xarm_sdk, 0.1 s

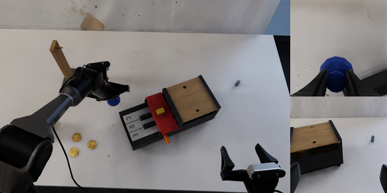R 180 -265 192, 95 15 -27, 13 -99 -8, 100. L 392 145 108, 27 -13 -95, 7 -98 16, 24. Camera -7 6 875, 46 2 -89, 3 -100 0
right.set_servo_cartesian([180.1, -265.1, 191.7, -163.0, -73.6, -8.9])
right.set_gripper_position(850)
left.set_servo_cartesian([392.0, 144.9, 107.8, 170.6, -14.7, 6.6])
left.set_gripper_position(205)

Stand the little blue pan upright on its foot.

right.set_servo_cartesian([182.4, -247.9, 207.4, -142.5, -62.6, -27.0])
right.set_gripper_position(808)
left.set_servo_cartesian([365.6, 128.9, 135.8, 160.6, -9.7, 13.8])
left.set_gripper_position(155)
